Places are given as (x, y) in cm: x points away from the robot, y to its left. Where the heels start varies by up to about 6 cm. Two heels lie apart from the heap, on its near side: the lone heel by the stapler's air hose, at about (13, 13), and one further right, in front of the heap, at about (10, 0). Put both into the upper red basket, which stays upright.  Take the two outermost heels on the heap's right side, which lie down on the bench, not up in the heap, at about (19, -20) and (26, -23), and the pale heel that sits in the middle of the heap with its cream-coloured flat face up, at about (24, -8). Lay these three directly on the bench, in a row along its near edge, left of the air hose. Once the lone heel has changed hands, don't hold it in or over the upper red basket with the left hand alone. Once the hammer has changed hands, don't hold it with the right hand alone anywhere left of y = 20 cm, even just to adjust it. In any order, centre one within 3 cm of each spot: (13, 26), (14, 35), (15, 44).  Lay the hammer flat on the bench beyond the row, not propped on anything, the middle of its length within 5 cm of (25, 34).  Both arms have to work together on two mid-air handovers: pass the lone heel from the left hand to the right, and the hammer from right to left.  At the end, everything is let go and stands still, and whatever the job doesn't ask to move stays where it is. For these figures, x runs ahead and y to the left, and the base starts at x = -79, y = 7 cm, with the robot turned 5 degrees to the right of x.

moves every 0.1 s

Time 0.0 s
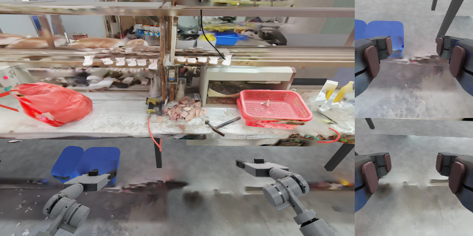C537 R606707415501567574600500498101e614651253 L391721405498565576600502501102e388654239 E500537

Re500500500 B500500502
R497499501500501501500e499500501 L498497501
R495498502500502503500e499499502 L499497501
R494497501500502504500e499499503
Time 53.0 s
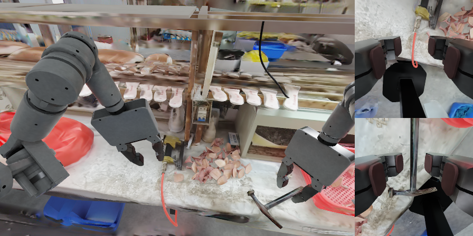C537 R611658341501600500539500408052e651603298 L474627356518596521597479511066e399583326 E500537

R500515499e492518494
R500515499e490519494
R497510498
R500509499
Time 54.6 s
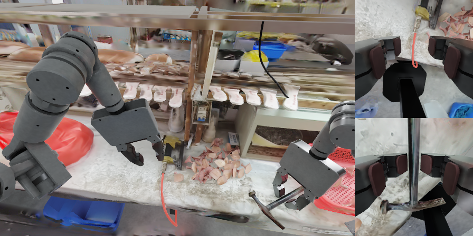C537 R611672341501600500539500408021e647615291 L474627357518596521597479511067e401584325 E500537

R500500500
R500500500500500500508
R499501502501500500514
hold
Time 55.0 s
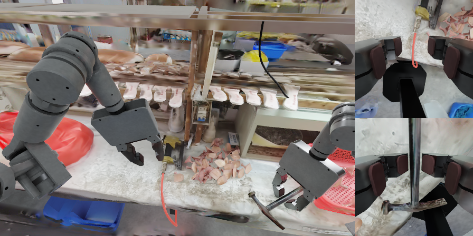C537 R611672341501600501540501408022e647615291 L474627357518596521597479511066e401584325 E500537

hold
R500495500499500500509
R500490500499500501509
R500495501500501501496
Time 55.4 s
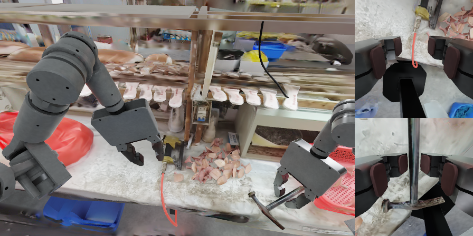C537 R611670341500600500540500408028e647614292 L474627357518596521597479511067e401584325 E500537

R500502500
R500505500
R500505500e495506499
R500505499499500500494e494506499
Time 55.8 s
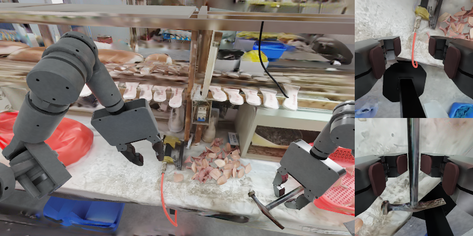C537 R612672341500600500539500408021e647616291 L474627357518596521597479511068e401584325 E500537

R498505500499500500491
R499503500500500500487
R500500500500500500492
R500500500
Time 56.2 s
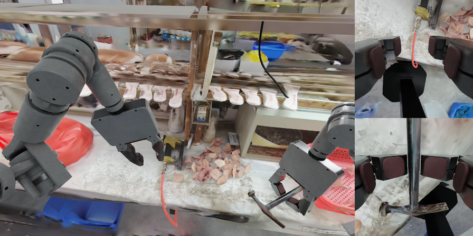C537 R611673341500600499538499408002e646617291 L474627357518596521597479511067e401584325 E500537

hold
hold
Re495505500
Re494505500
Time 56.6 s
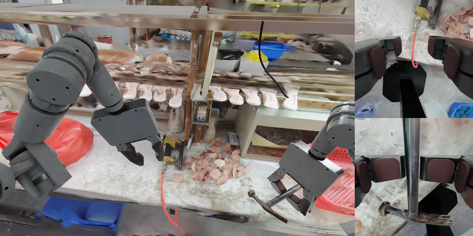C537 R611673341500600500539499408000e645617291 L474627357518596521597479511066e401584325 E500537

hold
R491494496
R483488492
R476484492
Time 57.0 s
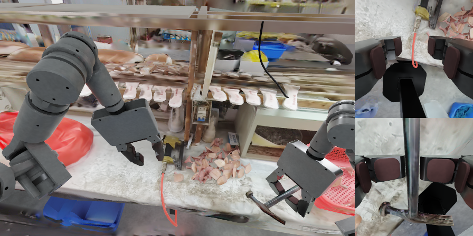C537 R607670338501600499538499408000e641617294 L474627357518596521597479511067e401584325 E500537

R474482491
R478471493
R484461495
R491475500
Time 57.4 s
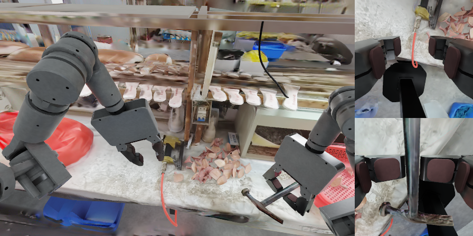C537 R599658335501600499538499408000e633614302 L474627357518596521597479511068e401584325 E500537

R496493502
hold
hold
hold
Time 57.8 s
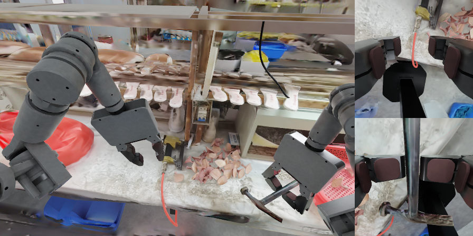C537 R599657335500600499539499408000e631613303 L474627357518596521597479511067e401584325 E500537

hold
hold
hold
hold
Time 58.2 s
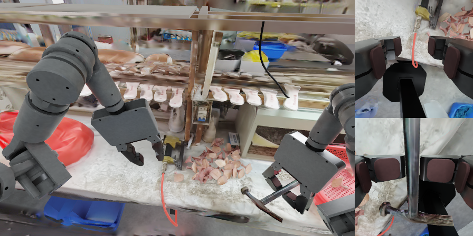C537 R599657335500600499538499408000e631613303 L474627357518596521597479511066e401584325 E500537

hold
hold
hold
hold
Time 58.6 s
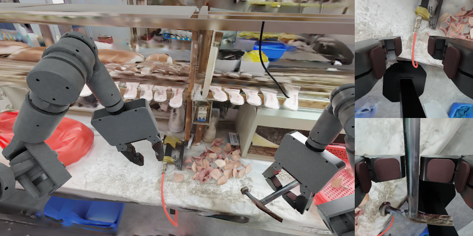C537 R599657335500600499538499408000e631613303 L474627357518596521597479511067e401584325 E500537

hold
hold
hold
hold
